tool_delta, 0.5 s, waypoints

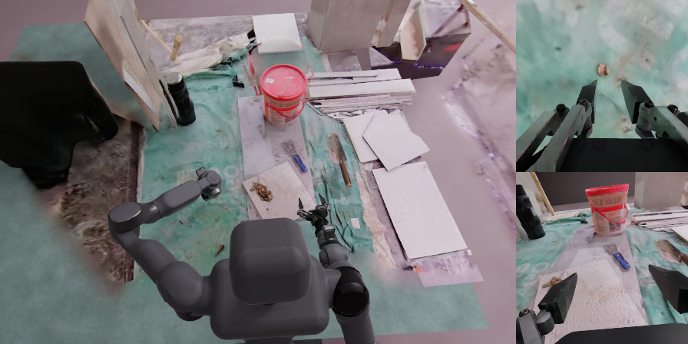R 204 1245 533, -19 28 94, 98 0 20, 88. L -250 1403 602, -13 97 21, 84 0 55, 30. Camera 1442, -1 88 47, 100 2 0

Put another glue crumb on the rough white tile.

L504492507500500500501
